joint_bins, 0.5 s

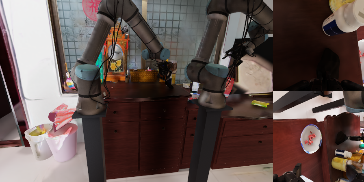R joints 16 -73 91 -63 -70 -70, 322 -667 324, 15 73 -67, 15 65 74, 88. L joints 27 -62 102 -145 -100 125, 376 -198 169, -5 -28 -96, -15 -95 29, 9. Camera -715 199 445, 95 -13 -30, -13 -99 1

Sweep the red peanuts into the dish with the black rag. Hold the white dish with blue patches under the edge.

128 128 128 128 128 128 255 125 131 123 129 129 125 0
